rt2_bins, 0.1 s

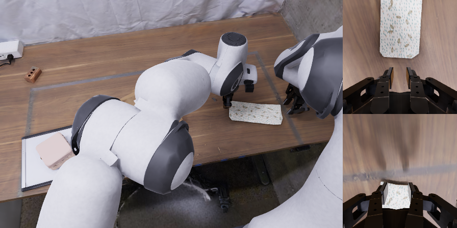R 435 -531 57, 0 7 -100, -99 11 1, 36. L 499 -291 72, -3 -12 -99, -96 29 0, 24. Camera 32 27 897, 48 -10 -87, -21 -98 0

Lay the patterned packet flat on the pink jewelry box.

0 126 127 129 128 127 122 167 128 127 126 129 128 128 182
